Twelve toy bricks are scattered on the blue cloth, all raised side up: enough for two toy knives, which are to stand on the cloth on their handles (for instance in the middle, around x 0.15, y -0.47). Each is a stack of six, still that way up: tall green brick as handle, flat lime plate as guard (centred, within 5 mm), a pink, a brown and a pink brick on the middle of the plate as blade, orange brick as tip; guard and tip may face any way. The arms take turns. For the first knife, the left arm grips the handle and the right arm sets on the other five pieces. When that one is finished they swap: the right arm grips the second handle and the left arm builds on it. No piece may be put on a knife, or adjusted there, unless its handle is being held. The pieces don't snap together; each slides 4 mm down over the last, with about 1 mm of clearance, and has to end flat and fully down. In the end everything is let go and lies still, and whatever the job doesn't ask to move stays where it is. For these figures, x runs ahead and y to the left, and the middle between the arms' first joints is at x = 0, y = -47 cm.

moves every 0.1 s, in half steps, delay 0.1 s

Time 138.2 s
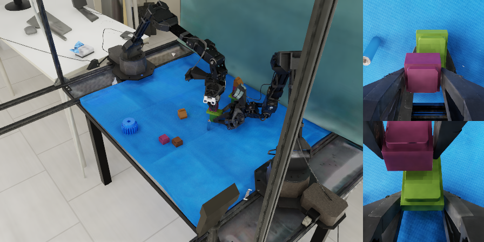C540 R536722511417544536541502591031 L534702515500600498536502593031

R501500506 L505492505
R501498508 L505492505
R501498508 L503492506
R501498508 L503492506
R501498508 L503490504
R501498508 L502490500
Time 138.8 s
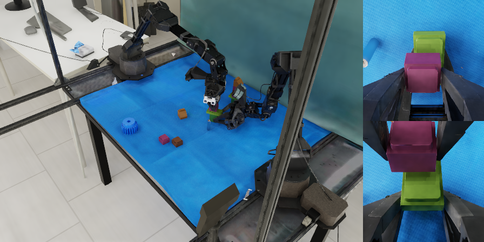C540 R536722511417544536541502591031 L534702516500600499536501593031

R501498508 L504490501
R501498508 L502490500
R501500506 L502492500
R501498508 L502496500
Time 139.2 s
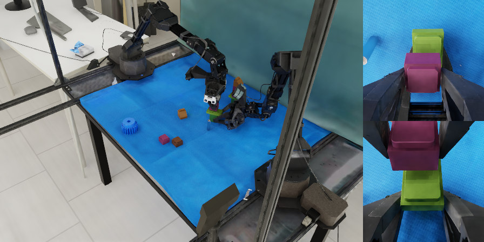C540 R536722511417544536541502591031 L534702516500600498536502593031

R501498508
R501498508
R501498508 L503502504
R501498508 L507504507
R501500508 L505506507
R501498508 L503508506
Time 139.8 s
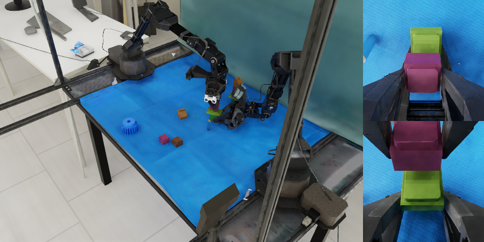C540 R536722511417544536541502591031 L535701516500600498536502593031

R501498508 L500510502
R501498508 L498510500
R501498508 L498512500
R501498508 L498512500
